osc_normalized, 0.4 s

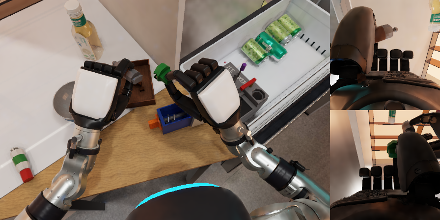R 320 -52 213, 48 87 -4, 5 2 100, 11, tips -62 87 181, -67 116 186, -56 85 122, -74 95 117, -93 101 109. L 376 24 183, 62 -70 -34, -28 20 -94, 29, tips -25 -71 196, -26 -122 201, -29 -83 134, -49 -88 131, -70 -93 128. Camera 72 19 630, 40 -10 -91, -25 -97 0

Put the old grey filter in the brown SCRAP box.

[0.000, 0.000, 0.000, 0.000, 0.000, 0.000, 1.00, 0.000, 0.000, 0.000, 0.000, 0.000, 0.000, 0.000, 0.000, 0.000, 0.000, 0.000, 0.000, 0.000, 0.000, 0.000, 0.111, -0.015, -0.261, 0.563, 0.537, -0.081, 0.72, 0.000, 0.000, 0.000, 0.000, 0.000, 0.000, 0.000, 0.000, 0.000, 0.000, 0.000, 0.000, 0.000, 0.000, 0.000]
